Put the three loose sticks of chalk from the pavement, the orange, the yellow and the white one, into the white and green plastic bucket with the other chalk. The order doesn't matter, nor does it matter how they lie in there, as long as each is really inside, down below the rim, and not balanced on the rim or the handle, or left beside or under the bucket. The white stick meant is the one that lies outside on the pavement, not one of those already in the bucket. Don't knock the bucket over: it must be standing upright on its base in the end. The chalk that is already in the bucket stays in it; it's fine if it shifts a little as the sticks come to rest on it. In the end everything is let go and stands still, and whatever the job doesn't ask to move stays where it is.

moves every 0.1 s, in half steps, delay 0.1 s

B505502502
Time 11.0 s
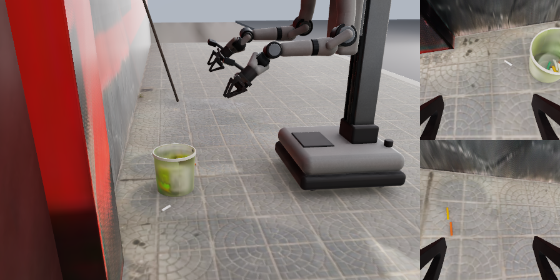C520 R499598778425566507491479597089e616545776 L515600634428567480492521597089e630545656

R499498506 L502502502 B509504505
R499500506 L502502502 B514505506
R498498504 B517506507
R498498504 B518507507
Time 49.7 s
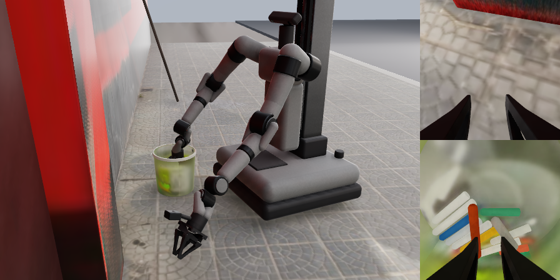C520 R463715690501600500406501535023e506605729 L474699517449571451452524584034e547615593

hold
hold
hold
hold
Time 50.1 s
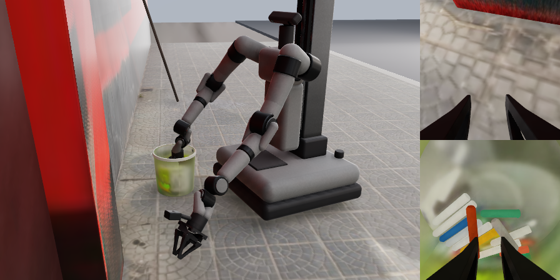C520 R463715690501600499406501535023e506605729 L474699517449571451452524584034e547615593

hold
hold
R500486500
R500468500
R502436501
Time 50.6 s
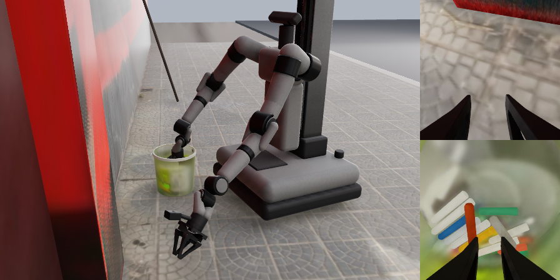C520 R463713690500600498406501535023e506604731 L474699517449571451452524584034e547615593

R498408505
R495390506
R496384509504504502500
R496386520500516504500
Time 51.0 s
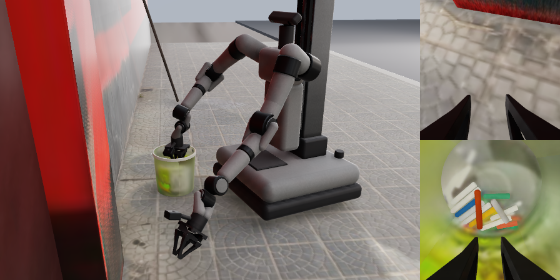C520 R463694690500600498407501536023e506593737 L474699517449571451452524584034e547615593

R494388528498528505500
R490398557498532505500
R494410572498530505500
R493438580498526505500
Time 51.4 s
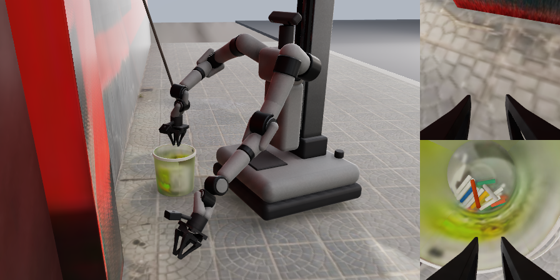C520 R461672696496600495415499553023e508580746 L474699517449571451452524584034e547615593

R490460572498522505500
R495482546499512502500
R495496541497512501500
R492502551495516502500
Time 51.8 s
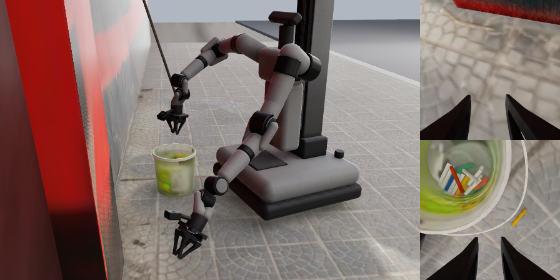C520 R459664709491599495423496564023e514569752 L474699517449571451452524584034e547615593

R494518567497520503505
R494532572497520501505
R498546558496520500500
R501554553496520500500
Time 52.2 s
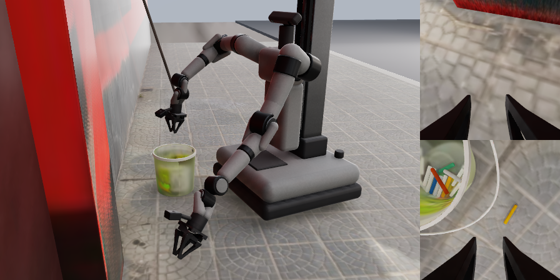C520 R455667720486599493432496573027e516566754 L474699517449571451452524584034e547615593

R503560547496520500500
R502564545497520501500
R502566536495520502500
R502570525493518501500
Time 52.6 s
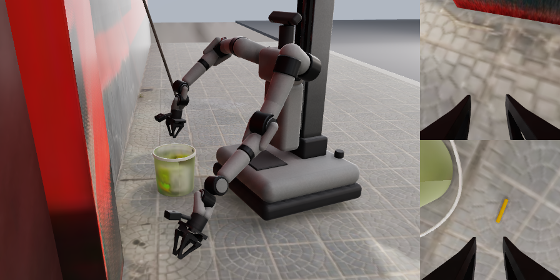C520 R454677731483598493443496582027e516570755 L474699517449571451452524584034e547615593

R503572523495518502505
R502572521495520502505
R502574516493520501500
R502576516495520502500
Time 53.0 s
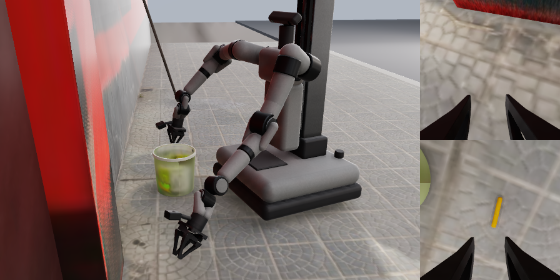C520 R453691737479598493455497589031e516578754 L474699517449571451452524584034e547615593

R505548502496512500500
R505544498496510500500
R497544503495512502500
R498546504495512502500
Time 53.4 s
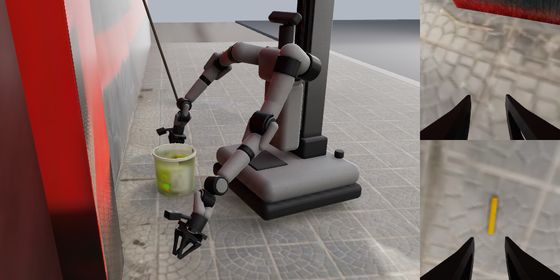C520 R452700741476597493463498593031e516586753 L474699517449571451452524584034e547615593

R510534498496506498500
R505528494496506500500
R497526497497506503500
R498526499497506501500
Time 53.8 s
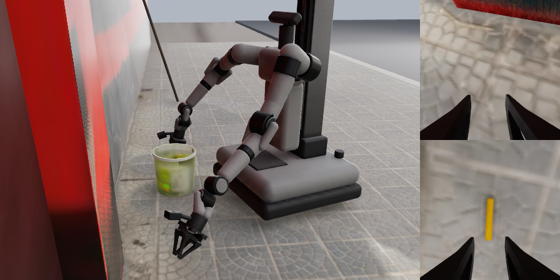C520 R453706742475597493469499595031e516592752 L474699517449571451452524584034e547615593

R506528496496504498500
R505524494496504498500
R501520494
R500520496497502501500
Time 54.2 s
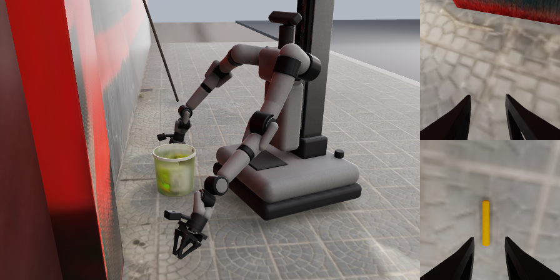C520 R452709743474596494473499596031e516595751 L474699517449571451452524584034e547615593

R502520496497504501500
R505516494
R504510491
R500506491
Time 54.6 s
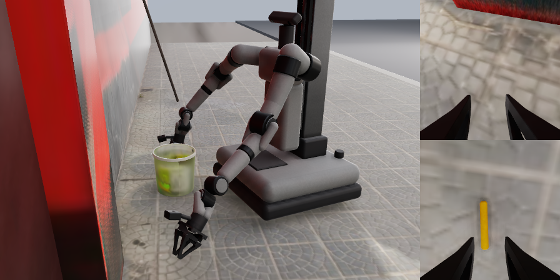C520 R453712744473596494474499597031e516597750 L474699517449571451452524584034e547615593

R500506491
R500506491
R500504496
hold
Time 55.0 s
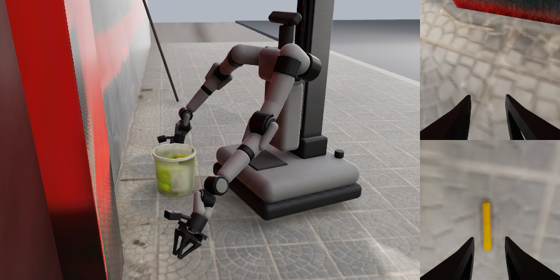C520 R453712743473596493475500597031e516598750 L474699517449571451452524584034e547615593

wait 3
R500518496498498499500
R499530493
R500534489
R502530490
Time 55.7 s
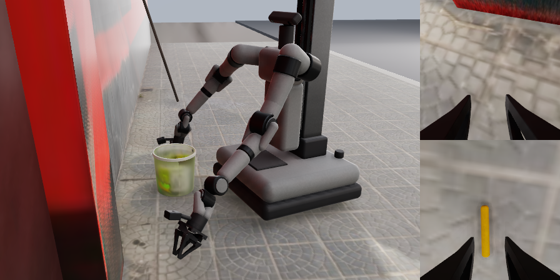C520 R452715743473596493474500597031e516600748 L474699517449571451452524584034e547615593

R504524495
R504520500
R503520499
R503520499
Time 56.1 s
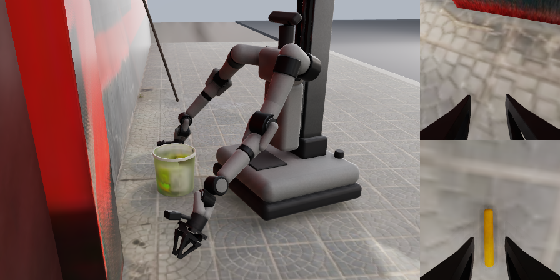C520 R452719742473596492474500597031e516604745 L474699517449571451452524584034e547615593

R503520497
R503516497
R503510497498498499468
R503504499498498499468
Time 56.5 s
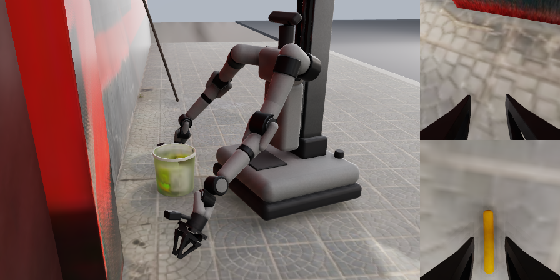C520 R452722742474596492474501596024e516606744 L474699517449571451452524584034e547615593

R499502502500500500483
R499502502500500500492
R499502502500500500492
R500502500500500500492
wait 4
R501468498503490499492
R502436496504482495492
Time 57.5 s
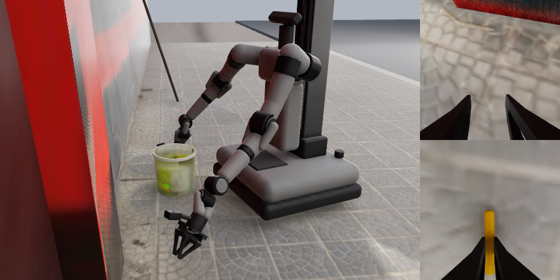C520 R452721741474596491472501596008e516605745 L474699517449571451452524584034e547615593

R498400499507474494492
R491380505511472496492
R493374497511470496492
R503382488510470493492
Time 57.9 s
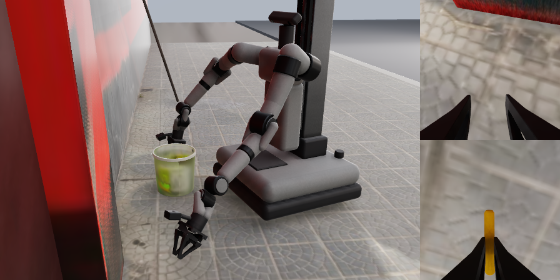C520 R453702738480597490454499589008e515589751 L474699517449571451452524584034e547615593

R506388476508468492492
R507388470508468492492
R508394458510468493492
R510400448510468493492
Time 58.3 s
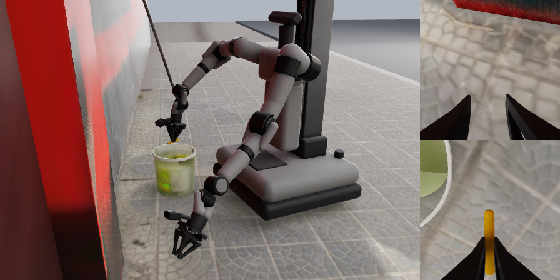C520 R454680731487599491434498576008e515572754 L474699517449571451452524584034e547615593

R515422437507472494492
R516440435505474494492
R518462436505476494492
R518476431505480494492
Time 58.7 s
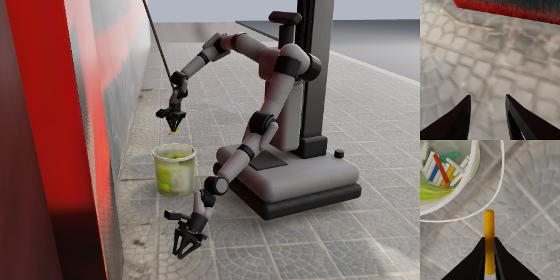C520 R456664719492600494421497561008e516564754 L474699517449571451452524584034e547615593

R518490425502480495492
R516498426502478495492
R513502456502488496492
R513506460502490496492
